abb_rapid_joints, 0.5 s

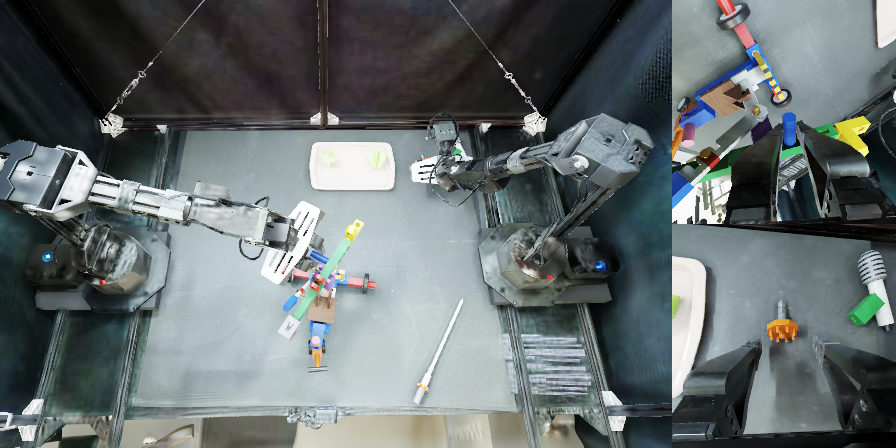R joints -41 3 57 -91 26 129, 277 -279 26, 63 6 -77, 11 -99 1, 46. L joints -9 5 8 13 58 -161, -32 13 191, 14 -36 -92, 82 -49 31, 12. Camera -319 -5 974, 41 -2 -91, -2 -100 2
T_ROB_R: MoveAbsJ [-40.6,3.4,56.7,-91.4,25.9,128.6], vmax, fine, tool0;
T_ROB_R: g_MoveTo 46.3;
T_ROB_L: MoveAbsJ [-8.6,4.8,7.6,13.2,58.1,-161.4], vmax, fine, tool0;
T_ROB_L: g_MoveTo 11.6;

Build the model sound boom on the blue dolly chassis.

T_ROB_R: MoveAbsJ [-41.8,5.9,55.2,-96.5,25.5,133.2], vmax, fine, tool0;
T_ROB_R: g_MoveTo 46.5;
T_ROB_L: g_MoveTo 0.0;
